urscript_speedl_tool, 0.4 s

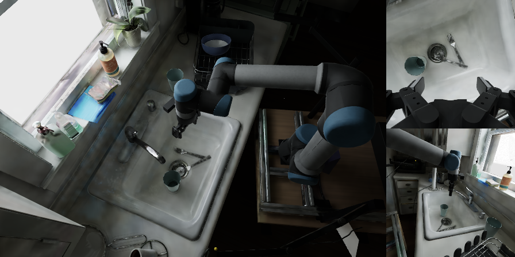R -27 949 477, 0 100 0, 67 0 74, 85. Camera 1142, 0 89 45, 100 0 0

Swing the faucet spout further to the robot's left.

speedl(in_tool([0.016, -0.050, 0.059, 0.01, 0.00, -0.03]), a=5)
rq_move(0)
